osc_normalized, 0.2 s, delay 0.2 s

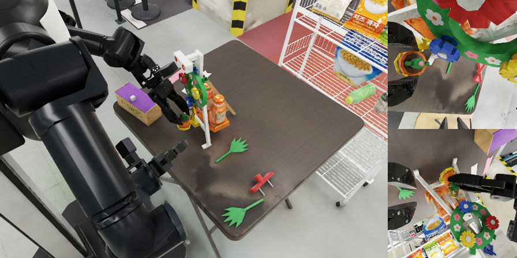R 306 -157 -7, 91 29 -30, 40 -44 81, 27. L 397 -46 -44, 21 -68 -70, -93 -36 6, 47. Camera -38 -644 820, 39 49 -78, 78 -63 0

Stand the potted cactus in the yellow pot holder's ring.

[0.000, 0.000, 0.000, 0.000, 0.000, 0.000, 0.43, -0.005, -0.001, -0.027, 0.000, 0.000, 0.000, 0.96]
